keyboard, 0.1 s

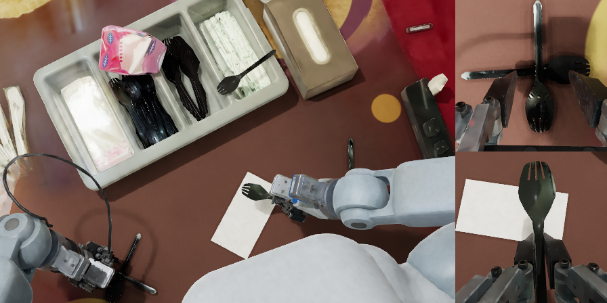R 104 1345 181, -42 90 13, 28 -1 96, 9. L -248 1391 22, 38 91 -18, -43 1 -90, 50. Camera 1449, 0 98 21, 100 0 0

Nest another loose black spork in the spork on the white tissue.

R> a3 f19 s7 q1 x9 L> x1
